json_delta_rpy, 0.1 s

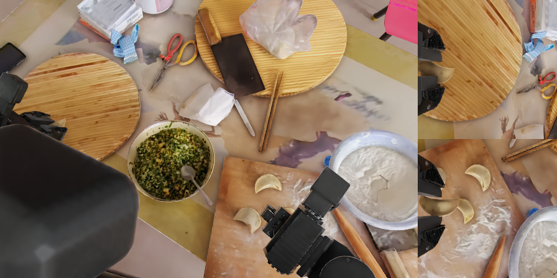R 289 -242 131, 35 -1 -94, -38 -92 -13, 27. L 379 330 96, 55 -20 -81, -35 -94 0, 20. Camera 52 -149 995, 40 11 -91, 28 -96 0

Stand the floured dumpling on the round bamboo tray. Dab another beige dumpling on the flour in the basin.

{"right": {"position": {"x": -8.7, "y": 10.5, "z": -4.4}, "rotation": {"roll": 0.2, "pitch": -0.2, "yaw": -0.6}, "grip": 0.31}, "left": {"position": {"x": 3.5, "y": 9.0, "z": -3.2}, "grip": 0.22}}
